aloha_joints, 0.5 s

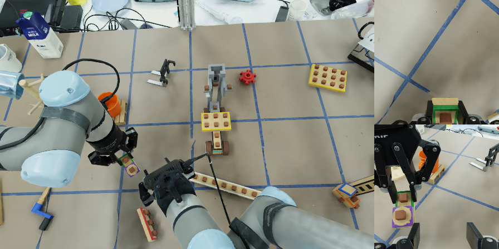R joints 134 -77 136 -201 -100 10, 342 88 177, 67 43 -61, 51 -86 -5, 60. L joints -94 -86 -121 -69 85 -39, 379 188 151, -12 -8 -99, 58 -82 -1, 31. Camera 177 -20 802, 42 4 -91, -2 -100 -5
[-1.644, -1.508, -2.109, -1.196, 1.478, -0.681, 0.36, 2.347, -1.343, 2.370, -3.512, -1.745, 0.168, 0.68]

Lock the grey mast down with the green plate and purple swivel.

[-1.644, -1.508, -2.109, -1.196, 1.478, -0.681, 0.00, 2.468, -1.306, 2.251, -3.381, -1.794, 0.165, 0.68]
